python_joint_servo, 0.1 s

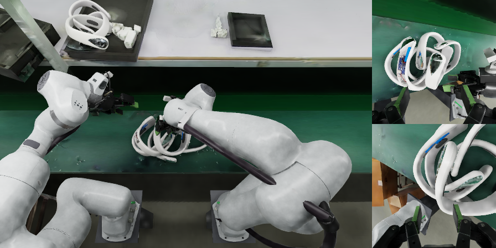R joints 41 -19 -5 -153 48 140 -16, 307 62 231, -10 55 -83, 26 -79 -56, 58. L joints -10 -47 14 -156 -25 121 7, 362 196 350, 22 -52 -83, 5 -84 54, 88. Camera -102 -48 1116, 46 0 -89, 0 -100 0
right.servo_j([0.720, -0.324, -0.079, -2.670, 0.845, 2.435, -0.281])
right.gripper.move(0.058)
left.servo_j([-0.176, -0.819, 0.251, -2.730, -0.443, 2.111, 0.115])
left.gripper.move(0.088)

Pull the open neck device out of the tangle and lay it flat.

right.servo_j([0.754, -0.224, -0.060, -2.650, 0.924, 2.507, -0.345])
